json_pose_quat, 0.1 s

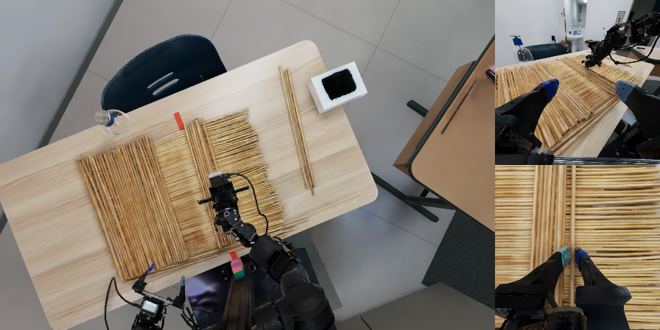R 353 -60 21, 62 -6 -78, -10 -100 0, 7. L 151 188 135, 72 -70 3, -70 -72 3, 91. Camera 314 -139 1356, 4 -2 -100, -39 -92 0
{"right": {"position": [0.353, -0.060, 0.021], "rotation": [0.016, 0.942, -0.046, 0.333], "gripper": 0.007}, "left": {"position": [0.151, 0.188, 0.135], "rotation": [0.279, 0.648, -0.253, 0.662], "gripper": 0.091}}

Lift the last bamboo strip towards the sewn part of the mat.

{"right": {"position": [0.354, -0.043, 0.021], "rotation": [0.010, 0.943, -0.039, 0.331], "gripper": 0.001}}
